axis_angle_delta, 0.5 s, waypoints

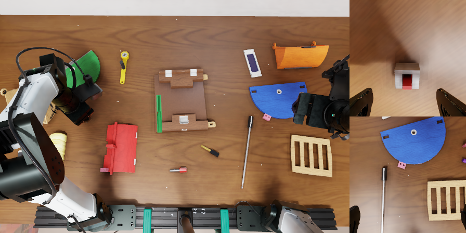R 258 -297 264, 43 -7 -90, -16 -99 0, 91. L 319 347 48, 0 0 -100, -65 -76 0, 58. Camera 63 34 786, 32 0 -95, 1 -100 0

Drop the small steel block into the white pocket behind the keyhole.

right position: 0.0 0.0 0.0
left position: -0.1 -0.1 -2.6; rotation: -0.85 0.24 0.46 0.6
